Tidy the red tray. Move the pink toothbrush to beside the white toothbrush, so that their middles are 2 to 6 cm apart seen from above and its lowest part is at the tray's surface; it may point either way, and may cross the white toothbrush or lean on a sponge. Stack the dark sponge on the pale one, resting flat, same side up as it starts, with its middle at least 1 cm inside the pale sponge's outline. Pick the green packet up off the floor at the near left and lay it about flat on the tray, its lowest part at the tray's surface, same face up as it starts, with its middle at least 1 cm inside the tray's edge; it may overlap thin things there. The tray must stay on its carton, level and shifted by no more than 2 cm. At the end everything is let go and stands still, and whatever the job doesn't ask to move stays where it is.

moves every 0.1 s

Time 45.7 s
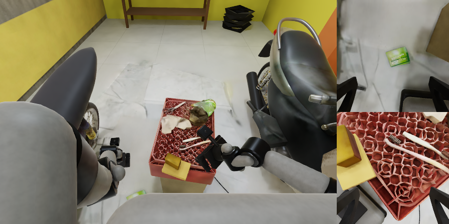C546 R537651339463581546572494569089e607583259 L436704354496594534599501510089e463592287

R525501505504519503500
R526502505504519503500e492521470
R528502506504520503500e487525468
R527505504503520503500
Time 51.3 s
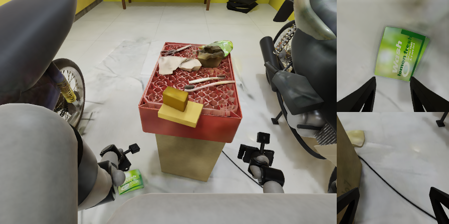C546 R599671356520558579597501476089e563611242 L445707349512599511561501421042e462593286

R504539505 L502530503
R503528502 L501522505
R503523502 L501521505
R504516503 L501516504
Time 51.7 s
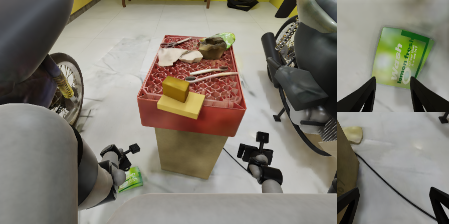C546 R599672358520557580597500476089e563611244 L446707349513599510561500421042e463593286

R504522501 L500517503
R504521501 L500516502
R503519503 L500516502
R503516502 L500513502
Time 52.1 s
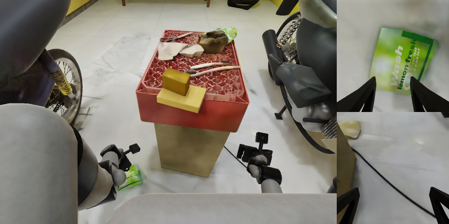C546 R599674358520558579597501476089e563611246 L446707349513599510561500421042e463593286

R503513501 L500511502
R503510501 L500508502
R503509502 L500507502
R503508501 L500507502
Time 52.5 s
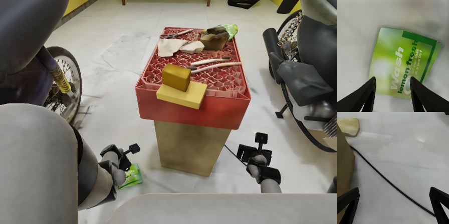C546 R599675358520558579597501476089e563611247 L446707349513599510561500421042e463593286

R503508501 L500507502
R503508501 L500507501
R503505501 L500504501
R503502500 L500502501
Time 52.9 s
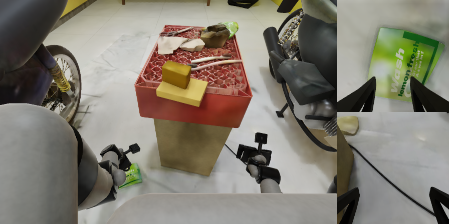C546 R599675359520558579597501476089e563611247 L446707349513599510561500421042e463593286

R503500500
R503500500
R503500500
R504500500
R502500500
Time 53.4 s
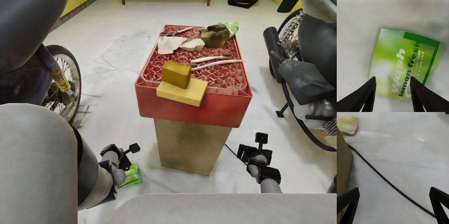C546 R600675359520558579597500475089e563611247 L446707350513599510561500421042e463593286

hold
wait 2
L502509506502500500500
L501511508500500500500
R500504499 L503517511500499500500
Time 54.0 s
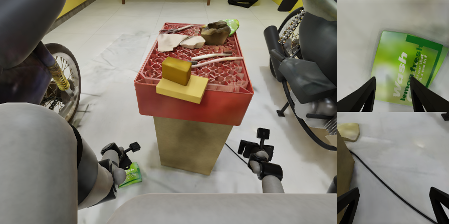C546 R600669361520556581597500476089e563610246 L446705352513599511561501421042e463592286

R500510494 L501514510500500500500
R500508494 L501512506
L500515506
R501493502 L500517508500500500500
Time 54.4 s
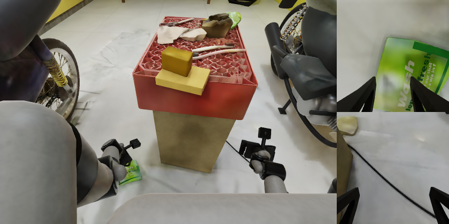C546 R600665360520557580597500476089e563611244 L447703355514598511561500421042e463591288

R501496502 L501517508
R500504497 L500517504
R499502496 L500516501
R500494500 L500513500
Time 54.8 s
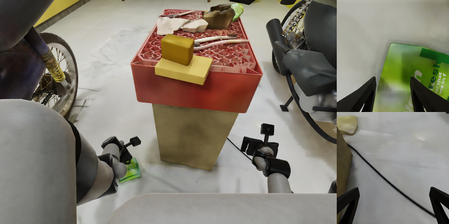C546 R600660359520557579597500476089e563611243 L447701356514598511561500421042e463590289

R500494502 L499509500
R500497501 L499508500
R499496500 L499508500
R500497500 L500509500
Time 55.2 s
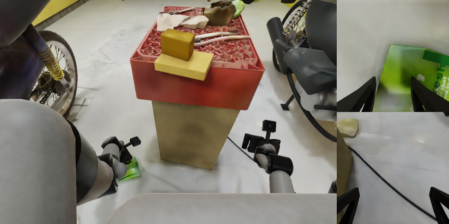C546 R600656360520557580597500476089e564611242 L447701356514598511561500421042e463591289

L500510500
R500502499 L500507500
L500505500
L500502500
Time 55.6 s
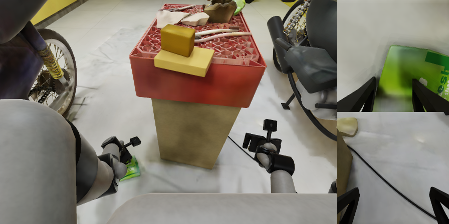C546 R600655359520557580597500476089e564611242 L447701356514598511561500421042e463591289

R500497500
R500498500
hold
hold
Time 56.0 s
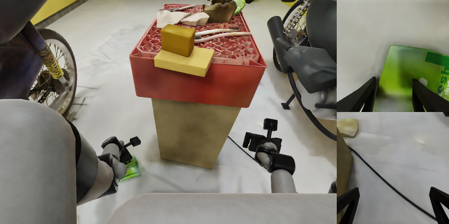C546 R600654359520557580597500476089e564611242 L447701356514598511561500421042e463591289

hold
L500501501500500500460
L500501501500500500460
L500501500500500500472
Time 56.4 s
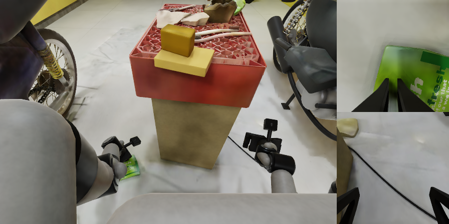C546 R600654359520557580597500476089e564611242 L447701356514598511561500421008e463591289

L500501500500500500491
L499501500500500500493
L500501500500500500493
L500501500500500500493
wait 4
R500490499 L499491504
R500491499 L499489504
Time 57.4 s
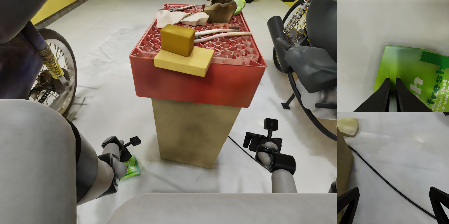C546 R600653359520557579597500476089e564611241 L447701356514598511561500421007e463589290

R500481499e500502496 L497477509e488448542
R499475498e500504496 L498470508502492498493e484431551
R500471499 L497462511506484495493e483429545
R500477496 L490452516508482497493e485436530
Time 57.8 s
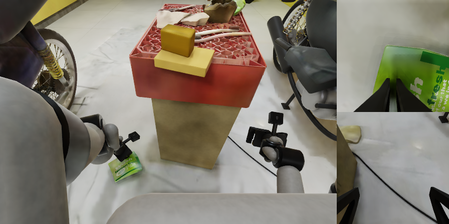C546 R600642358520557580597500476089e564611240 L448691357517597515571498430007e459570303

R500477495 L487453513506484499493
R500474497 L489457510503485499493
R500485499 L492473505503491500493
R500483497 L491472503502491500493
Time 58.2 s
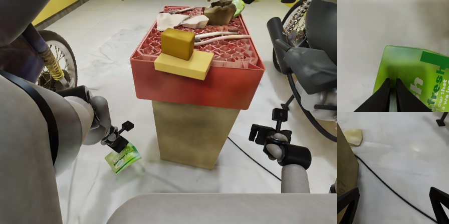C546 R600638357520557579597500475089e564611239 L445680362515596523582501442007e456557307

R500487498 L495478498502493500493
R500478499 L493471500501491500493
R499484500 L495477498502493500493
R499478499 L492471500501491500493
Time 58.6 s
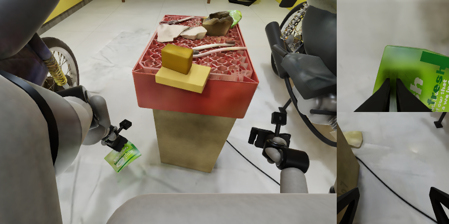C546 R601642356521557579597500475089e564611238 L444680363513595527587502450007e456557307

R499484499 L495478498502493500493
R498479499 L493472500501491500493
R499485500 L495478497502493500493
R498479499 L492472499501491500493
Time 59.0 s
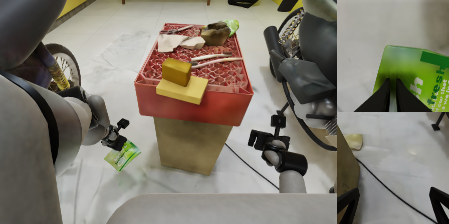C546 R601645355521558579597500474089e564611238 L443680364511595530591503459007e455558306

R497485499 L494478497502493500493
R497478500 L492472499501491500493
R497484501 L495479497502493500493
R497479500 L493472499501491500493
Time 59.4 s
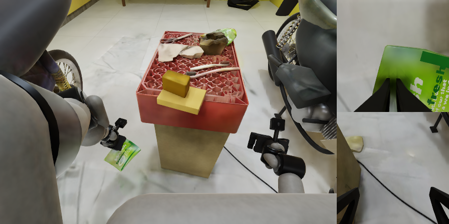C546 R602648354521558579597499474089e563611237 L441679365508594534595503469007e455558306

R496485500 L495479497502493500493
R496479500 L492472499501491500493e502472502
R496485500 L495478497502493500493e502477501
R496479500 L493472499500491500493
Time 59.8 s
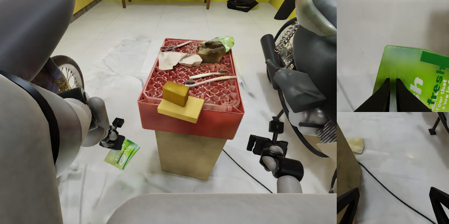C546 R602651353521557579597499474089e563611236 L439679365505593536598503479007e455558306

R496485500 L496478498501493500493
R496479500 L494472500501491500493
R496485501 L496478499503494500493
R496479500 L494471500501491499493
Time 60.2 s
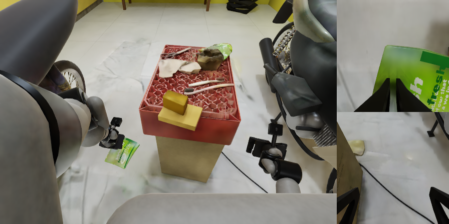C546 R602653352521558579597499474089e563611236 L438679366502592539599503488007e455558306

R496485500 L495477498502493500493
R496477501 L492472499501491500493
R496484501 L494478498502493500493
R496479500 L492472498501491500493
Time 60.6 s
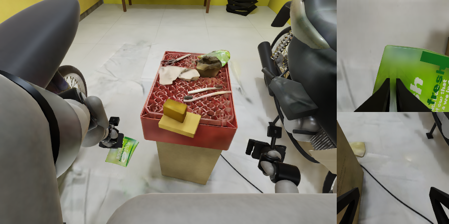C546 R602656352521558579597499474089e563611235 L437678367499591541600502498007e454558306

R496485500 L494478497502493500493
R496479500 L493472499501490500493
R496485501 L494478497501493500493
R495478501 L493472499500491500494e503472502
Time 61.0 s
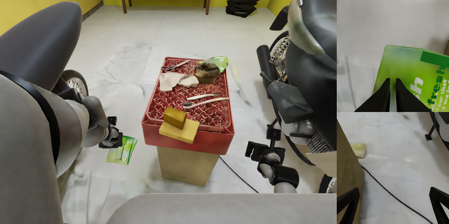C546 R602658351522558579597499474089e563611235 L435678368495590543600501509006e454558306

R495484501 L495478497502493500494e503478501
R496479500 L495472499501491500494
R496485501 L497478498502494500494
R496478501 L496472499501491500494
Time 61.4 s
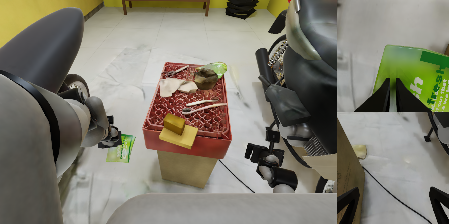C546 R602661350521558579597499474089e563611235 L433677368492589544599501517006e454558306

R496484501 L497478498502493500494
R496477501 L497472499500492500494
R495484501 L499478498501495500494
R495479501 L499472500500493500494
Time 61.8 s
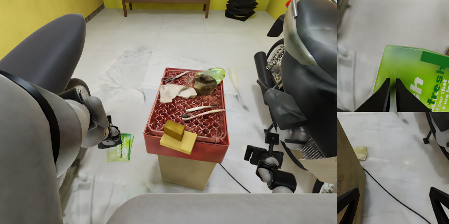C546 R602663349522558579597499474089e562611234 L432676369487588545596501527006e454558306

R495485501 L500478499502494499494
R495479501 L501472500500497499494
R495485501 L501478498500500500494
R495477502 L500471500e505470504
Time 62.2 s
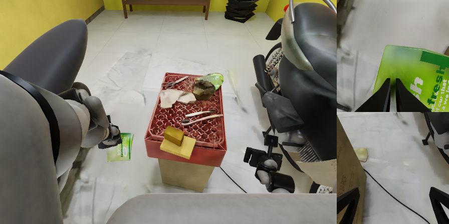C546 R602666348522558579597499474089e562611234 L432676369486588545595500530006e454558306

R495484501 L500478498
R495478501 L501470501499501500494
R495485501 L502477500500501500494
R495478501 L501469503500501499494
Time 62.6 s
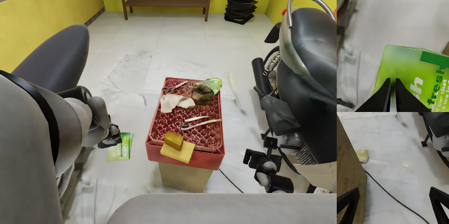C546 R602668348522558579597499474089e562611234 L432675369486588545595500530006e455558306

R495485501 L502477500501501500494
R495477502 L501470502500501500494
R495485502 L501477499
R495476503 L502471500
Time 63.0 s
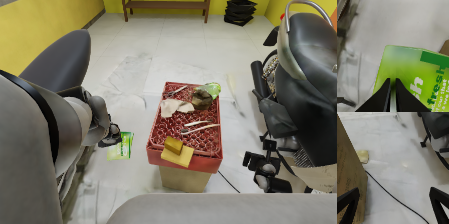C546 R602671346522558578597499474089e562611234 L432675370486588545596500529006e456557307

R495484502 L502477499501501500494
R495477502 L502469503500501500494
R494485501 L502477499500501500494
R495476503 L502471500499501500494
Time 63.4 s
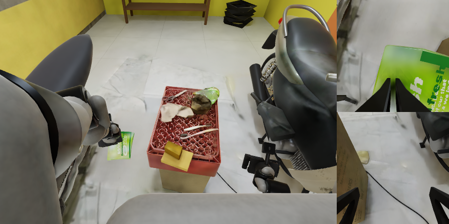C546 R602674345522558578597499474089e562611234 L432674370487588545596500528005e456557307

R495483503 L502477500501501501495
R495477502 L502468503500501500495
R495483502 L502477499500501500495
R495476503 L501470501499502500495
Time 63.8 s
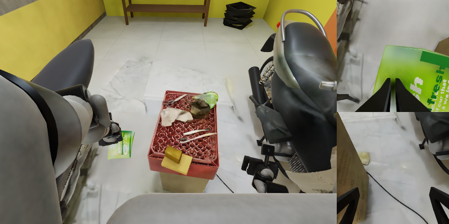C546 R602677345522558578597499474089e562611235 L433674371488588545596500527005e456557307

R495483503 L501477499501502500495
R495477503 L502469502499501500495
R495483502 L501477499500501501495
R495475503 L501470501499501501495
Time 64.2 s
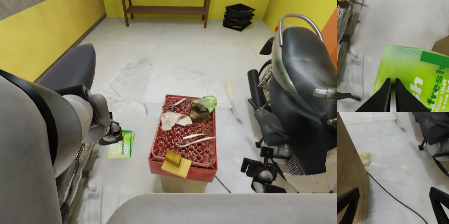C546 R602680344522558578597499474089e562611236 L434673371489588545597499526005e456556307

R495483503 L501477499501501501495
R495488504 L503471501500501500495
R495494504 L503479499
R495491506 L504475499
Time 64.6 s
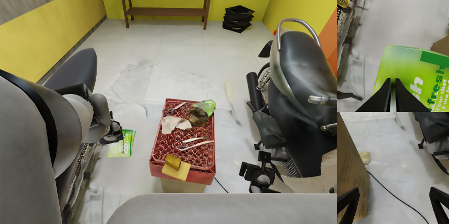C546 R602686343522559578597499474089e562611238 L434673372489588546597499525005e456556307

R496490509 L502481499
R495492507 L502483499500501501495
R497494506 L510479500500504501495
R497500502 L520473501499506500495
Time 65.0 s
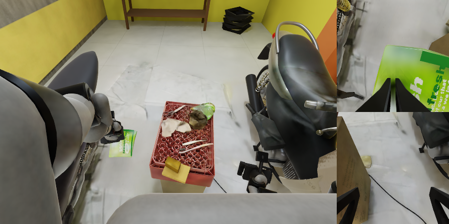C546 R601691345521558579597499475089e562611242 L437673373490588545598500522005e458556308

R498501499 L519477501499504500495
R500496502 L525483502497508500495
R501496503 L531491500494513501495
R501503499 L531495501495512500495
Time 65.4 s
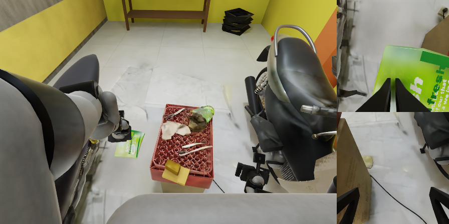C546 R600694346520557579597500476089e563611246 L447673374495591542600501510005e462555309

R500508496 L533499503496511500495
R500507496 L533504501495511500495
L533505502496510500495
L535505503496511500495
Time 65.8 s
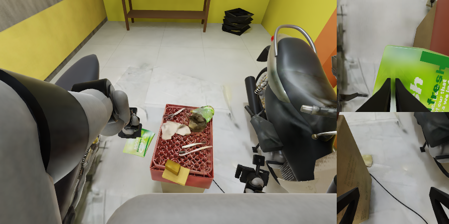C546 R600696345520558579597500475089e563611247 L459672376500593538600502495005e467556310

L534509497494511500495
L532508498495510499495
L520505499497506499495
L515504498498505500495
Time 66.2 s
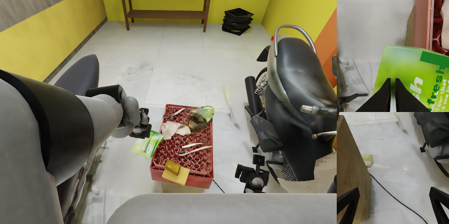C546 R600696345520558579597500475089e563611247 L469675377504594532599501483005e472559310

L514504498497505501495
L517505498497505500495
L516504499498504500495
L511504497498504500495
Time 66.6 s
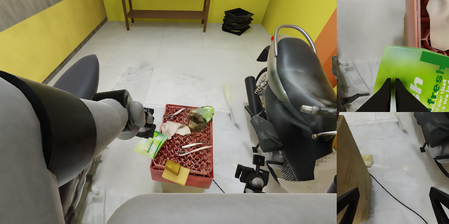C546 R600696345520558579597500475089e563611247 L475676377506595529597501477005e474561309

L508504496498503500495
L508503497499503500495
L509503498499503500495
L509503498498503500495
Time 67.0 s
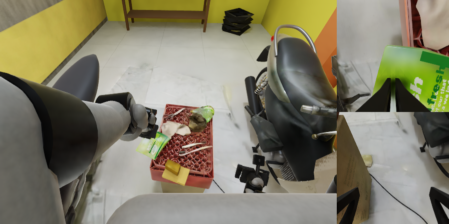C546 R600696345520558579597500475089e563611247 L478676377507596528596501474005e475562309

L506502498
L503502498
L501502497
L501502497
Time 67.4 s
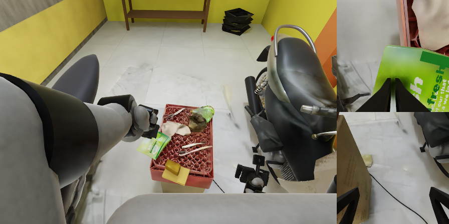C546 R600696345520558579597500475089e563611247 L479677377507596527596501473005e476564309

L501502497
L501502497
L501501498
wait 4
L508503498498501501495
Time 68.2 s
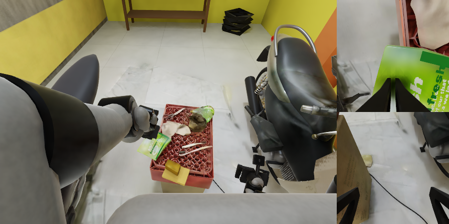C546 R600696345520558579597500475089e563611247 L479677376506596526596501472005e477565308

L517506497495502501495
L524509496494502501495
L522511495495501500495
L516512493495501500495
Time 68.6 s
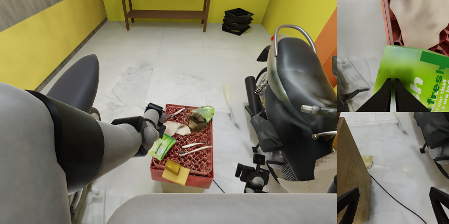C546 R601693346521556580597499476089e563610247 L486679375505598519595501470005e481575303

L509513494497501500495
R499510493 L504511502
R499507493 L502511500e508521491
R500496501 L503512497
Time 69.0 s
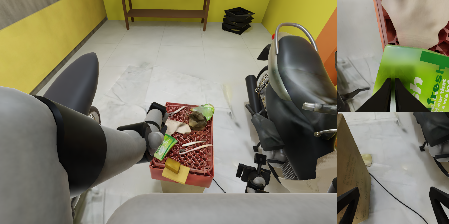C546 R601692345521558579597500475089e562611244 L488679376504598519595502469005e483578301

R500494505 L503512497
R499499502 L500511500
R499502498e499509492 L500508500
L501505501
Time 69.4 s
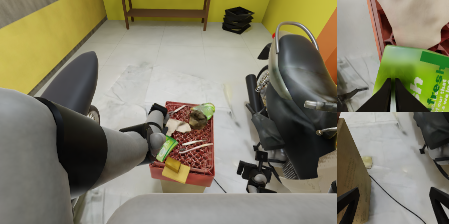C546 R601689346521557580597499475089e562611242 L488680375505598518595501469005e484578301

L500502501
hold
hold
hold
